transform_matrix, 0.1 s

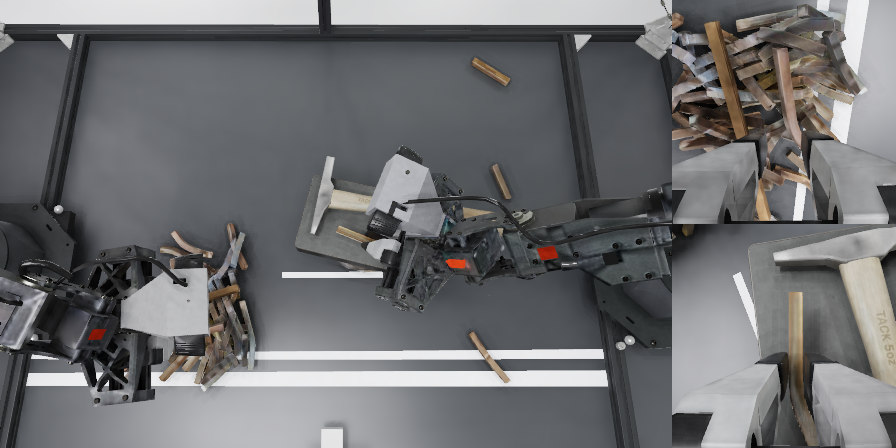R 23 -50 127, 22 60 -77, 93 -37 -2, 8. L -84 185 136, 2 -19 -98, -99 -10 0, 19. Camera -131 -13 704, 29 1 -96, 0 -100 -1
right matrix: 0.295 0.930 0.221 0.023 0.708 -0.368 0.603 -0.050 0.642 -0.021 -0.767 0.127; gripper: 0.008
left matrix: 0.103 -0.995 0.018 -0.084 -0.975 -0.105 -0.195 0.185 0.196 0.003 -0.981 0.136; gripper: 0.019

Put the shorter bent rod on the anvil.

right matrix: 0.288 0.930 0.229 0.026 0.735 -0.368 0.570 -0.055 0.614 0.005 -0.789 0.105; gripper: 0.000
left matrix: 0.102 -0.995 0.017 -0.084 -0.975 -0.103 -0.196 0.185 0.196 0.003 -0.981 0.136; gripper: 0.020
